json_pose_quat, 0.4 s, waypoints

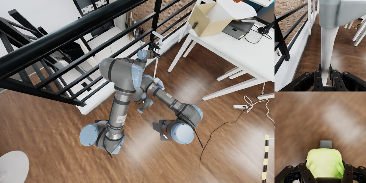R 372 -88 12, 0 0 -100, -100 9 0, 71. L 752 -242 614, 52 -64 -56, -70 -70 14, 21. Camera 78 -7 1322, 33 0 -94, -1 -100 0
{"right": {"position": [0.372, -0.088, 0.012], "rotation": [0.000, -0.674, 0.739, 0.000], "gripper": 0.071}, "left": {"position": [0.752, -0.242, 0.614], "rotation": [0.235, 0.827, -0.311, 0.405], "gripper": 0.021}}

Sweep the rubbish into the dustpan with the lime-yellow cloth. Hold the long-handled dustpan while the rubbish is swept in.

{"right": {"position": [0.369, -0.119, 0.013], "rotation": [-0.001, -0.674, 0.739, 0.001], "gripper": 0.061}, "left": {"position": [0.752, -0.242, 0.613], "gripper": 0.000}}
